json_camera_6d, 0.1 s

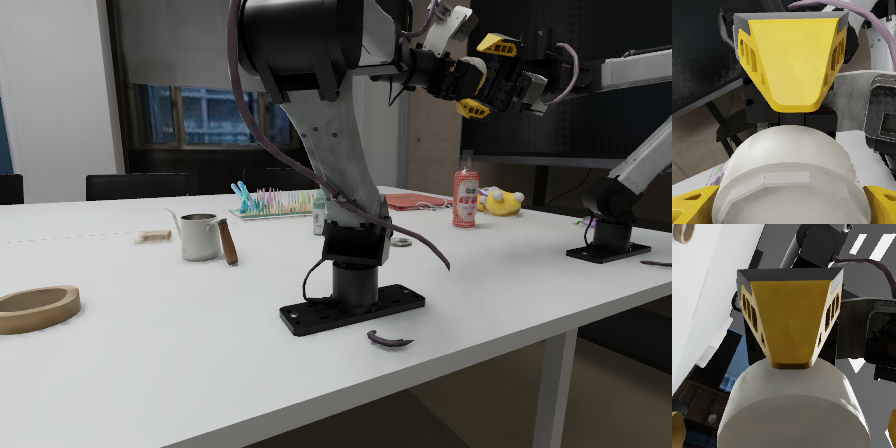R 253 -269 663, -89 11 -43, 19 -79 -58, 89. L 234 -272 653, 89 -9 44, 40 61 -69, 59. Camera 219, 0 -98 -21
{"right": {"position": [0.253, -0.269, 0.663], "rotation": [0.406, 0.602, -0.687, 0.186, -0.791, -0.583], "gripper": 0.089}, "left": {"position": [0.234, -0.272, 0.653], "rotation": [0.205, -0.791, -0.577, 0.397, 0.606, -0.689], "gripper": 0.059}}

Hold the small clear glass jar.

{"right": {"position": [0.253, -0.270, 0.663], "rotation": [0.406, 0.603, -0.687, 0.186, -0.791, -0.584], "gripper": 0.069}, "left": {"position": [0.234, -0.272, 0.653], "rotation": [0.205, -0.791, -0.576, 0.397, 0.605, -0.690], "gripper": 0.049}}
